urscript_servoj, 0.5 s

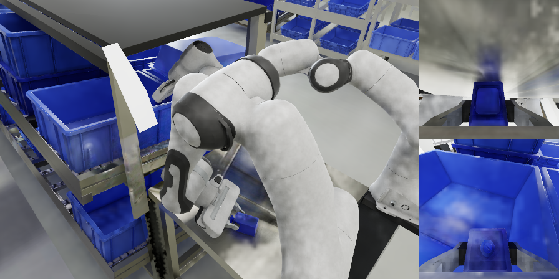R joints 11 65 30 -50 -33 146 64, 804 100 223, 52 30 -80, 36 -93 -12, 47. L joints 18 31 -19 -136 -16 109 30, 287 207 35, -79 -36 -50, 42 -91 0, 41. Camera -106 695 843, 58 -54 -61, -68 -73 0
servoj([0.1975, 1.1375, 0.5172, -0.8689, -0.5774, 2.5429, 1.1154]) # right
rq_move(103) # right
servoj([0.3132, 0.5341, -0.3392, -2.3790, -0.2831, 1.9111, 0.5154]) # left
rq_move(122) # left

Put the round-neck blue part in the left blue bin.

servoj([0.2095, 1.1760, 0.5253, -0.8037, -0.5566, 2.5047, 1.0961]) # right
rq_move(255) # right
servoj([0.3099, 0.5462, -0.3378, -2.3735, -0.2801, 1.9196, 0.5153]) # left
rq_move(255) # left
